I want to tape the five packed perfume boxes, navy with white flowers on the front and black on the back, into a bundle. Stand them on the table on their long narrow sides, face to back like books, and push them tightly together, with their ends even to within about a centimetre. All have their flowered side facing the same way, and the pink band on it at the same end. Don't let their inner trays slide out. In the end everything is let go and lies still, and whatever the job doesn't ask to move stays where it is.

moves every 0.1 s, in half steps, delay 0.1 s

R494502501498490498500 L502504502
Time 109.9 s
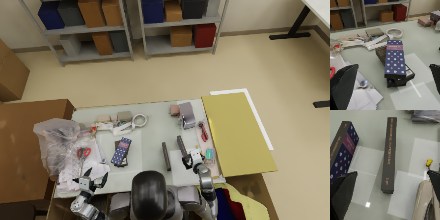C557 R528754335470562573593503537081e546738265 L412734309527525593596499473082e433743248

R488502502497478495500 L503506507498500502500
R481502505495466491500 L504508511496500501500
R477502507496460489500 L506510513493500503500e494488483
R475504506496458489500 L506510513493500503500e493486481
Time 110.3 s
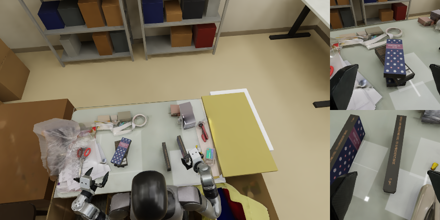C557 R526755335462565566587500549081e550736267 L412735310526527593596499473082e433743248

R473504506496458489500 L512508514
R475502506498458488495 L512504516500504502500
R475502506498458488495 L512506514497504504500
R477504507498458488495 L510508516495502503500
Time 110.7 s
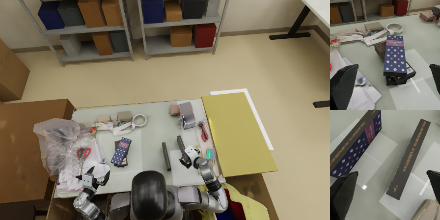C557 R521755336452570553571496570078e556730273 L414737312526530592596498473082e433742246

R477504507500458486500 L508510515493500503500
R477504505500458486500 L506510515493500503500
R477502507500458484500 L506510513495502503500
R479502507502458484500 L506510513495502503500
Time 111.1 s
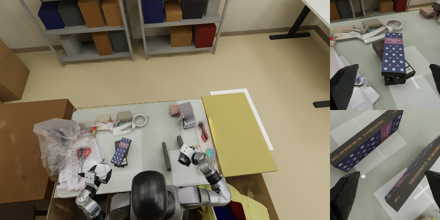C557 R516756337446575538550492586075e559724280 L415739314527534590596498472082e432742246

R481504507503458482500 L506510513495500503500
R481504507503460482495 L506510515495500503500
R480502509505460481495 L506510515495500505500e490496501
R481502507505460481500 L506510515495502505500e490494501
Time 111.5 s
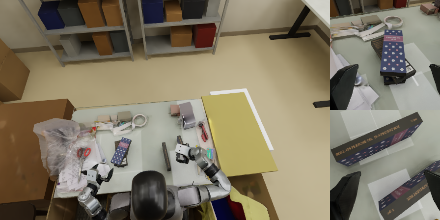C557 R512757338445580524524487596072e559721288 L416742316526537589596498473082e432742247

R483502508507460481500 L508508513495502503500
R483500508509462479500 L510508514496502501500
R482500510511462479500 L508510513494500501500
R482498512513462480495 L508508515495502503500
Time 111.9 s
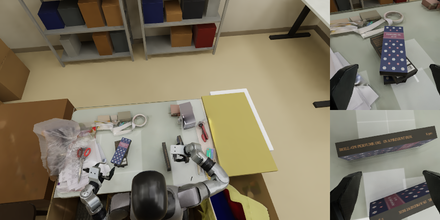C557 R507758338450585513498483599071e557718295 L417744318526541588596498472082e430742247

R480498511513460482495 L506508515495502503500
R480498511513460482500 L506510515495502503500
R480496513513460484500 L504510515493500503500
R482496512512460486500 L504512513493500503500
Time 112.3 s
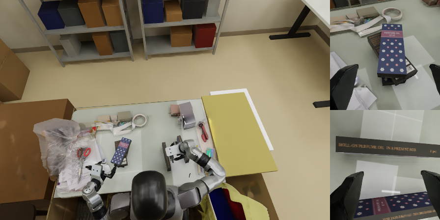C557 R503758338457590507472479594066e554717301 L419746321527544586596498471082e429742249

R484496512512460486500 L504510513495500503500
R486494512510458487495 L504510515495500503500
R486492514510458487495 L504510515495500503500
R488492514508458489500 L504510515493500503500
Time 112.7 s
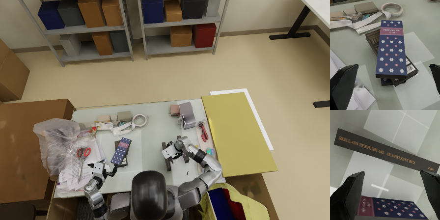C557 R500759338464593501447479582063e550716306 L420748323527547584596498471082e428742251

R488492512508456489500 L504510515493500503500
R490492513508456489500e479474529 L504510515495500505500
R490490511508456489500e478472529 L504510513495500505500
R493492509505458491500 L504510515495500503500
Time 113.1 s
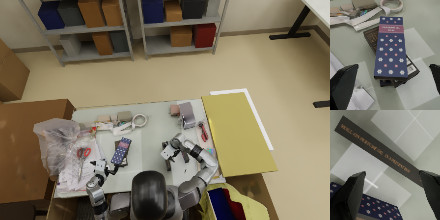C557 R498759339472596495425481564062e546714311 L421750325526551582596498470082e427742253

R491494505503458492500 L504508515493500503500
R491490509503458492495 L504510515493500503500
R492488511505458491495 L502510514493500505500
R494488513506458489500e470468526 L504510515493500505500
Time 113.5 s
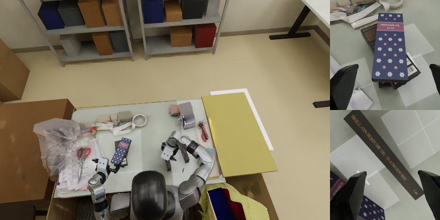C557 R497760339480597489410486542058e541712315 L422753327526555580595498470082e426742255

R496488512508456489500e470464524 L504508515493500505500
R495490509505458491500 L504508515495502503500
R492492503503458492500 L502510514495500503500
R493488509507460493500 L502508514495500503500
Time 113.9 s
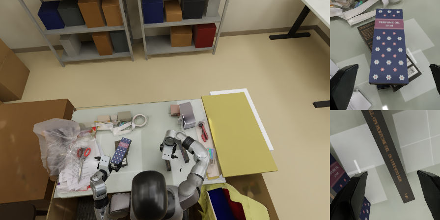C557 R497760339491599488401493516057e536708319 L423755329526559577595498469082e425742258

R496488514509466495500 L502504514495500505500
R496488514509472495500e478472511 L500504512
R492486513508474497495e478468511 L498504512497500504500
R493486509507474497495 L498502512497500504500
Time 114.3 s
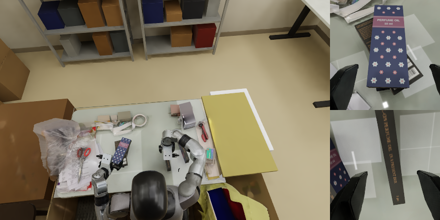C557 R496760340499599490400498494056e532706321 L424757330526562575595498469082e424742260

R491490505504476499500 L500502512
R493488509506482499500 L501500510
R494486513506490501500 L499498508
R492486513506498503500 L497494506
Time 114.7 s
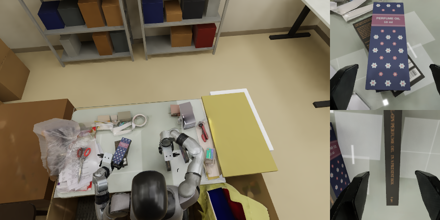C557 R496760339503599490402501481053e529704322 L425758331525563573595498468082e423742261

R492486513 L497494506e492494503
R490486513 L497492506
R492484513 L501492504
R493488509 L501494504
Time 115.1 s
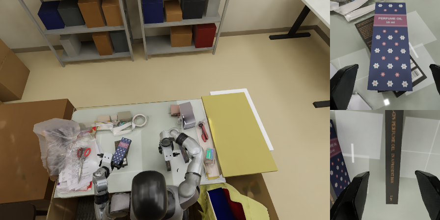C557 R496760340503600491402501479053e529704322 L424758332524563573595499469082e423741261

R495492505 L499496504
R498496502 L498496502
hold
hold
